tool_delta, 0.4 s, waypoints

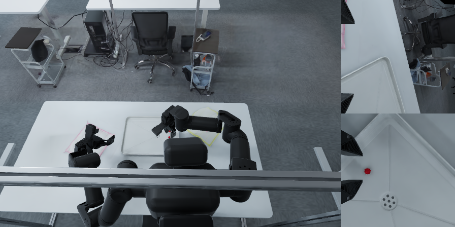R -25 1164 615, -1 100 0, -70 0 71, 41. L -404 1081 581, 30 58 76, 92 3 -38, 108. Camera 1246, -1 83 55, 100 1 0

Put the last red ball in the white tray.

R399490511498502547501
